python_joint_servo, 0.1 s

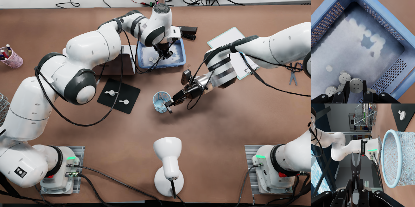R joints 4 37 32 -129 85 108 -71, 247 -15 156, -49 87 0, -1 0 -100, 17. L joints -35 58 -9 -62 8 120 -3, 574 4 60, 0 -2 -100, -67 -75 2, 27. Camera -46 29 1028, 32 2 -95, -1 -100 -2
right.servo_j([0.075, 0.652, 0.556, -2.243, 1.475, 1.889, -1.238])
right.gripper.move(0.017)
left.servo_j([-0.617, 1.008, -0.166, -1.083, 0.134, 2.093, -0.060])
left.gripper.move(0.027)

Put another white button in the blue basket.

left.servo_j([-0.630, 1.052, -0.151, -1.050, 0.147, 2.137, -0.078])
left.gripper.move(0.000)
